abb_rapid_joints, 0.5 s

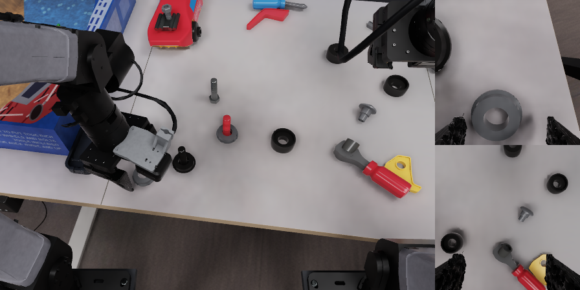R joints -1 64 67 -63 1 0, 269 -235 221, 51 -2 -86, -3 -100 1, 61. L joints -13 88 46 -52 15 103, 196 140 26, -14 -23 -96, -90 44 3, 60. Camera -84 -3 555, 53 1 -85, 1 -100 -1
T_ROB_R: MoveAbsJ [-1.3,64.0,67.3,-62.7,0.6,0.0], vmax, fine, tool0;
T_ROB_R: g_MoveTo 61.0;
T_ROB_L: MoveAbsJ [-13.4,88.4,45.8,-52.3,14.7,102.6], vmax, fine, tool0;
T_ROB_L: g_MoveTo 60.4;

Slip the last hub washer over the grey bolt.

T_ROB_R: g_MoveTo 61.2;
T_ROB_L: MoveAbsJ [-14.5,89.4,44.1,-47.8,14.3,101.9], vmax, fine, tool0;
T_ROB_L: g_MoveTo 61.3;
